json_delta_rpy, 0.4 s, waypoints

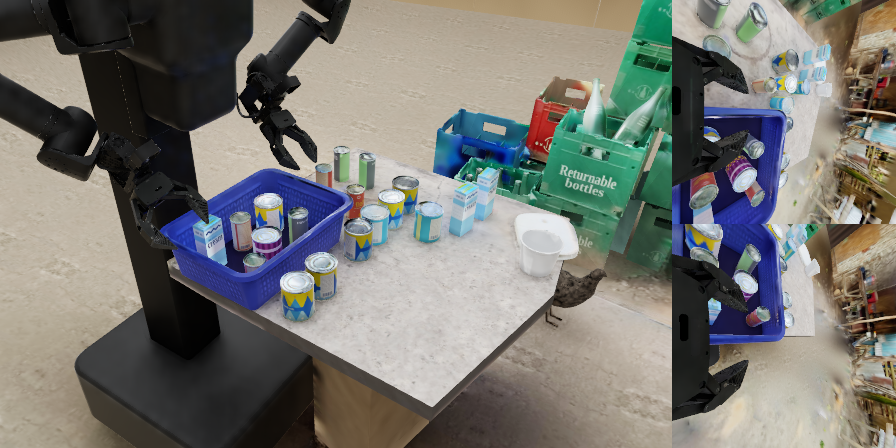R 96 -175 155, 77 7 -64, -3 -99 -14, 90. L 104 220 154, 76 -12 -64, -3 -99 14, 72. Camera 873 -823 865, -45 69 -57, 84 55 0

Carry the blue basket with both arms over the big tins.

{"right": {"position": {"x": 11.9, "y": 1.0, "z": -47.4}, "grip": 0.50}, "left": {"position": {"x": 20.2, "y": -10.3, "z": -45.2}, "rotation": {"roll": -0.1, "pitch": -0.3, "yaw": 0.1}, "grip": 0.57}}
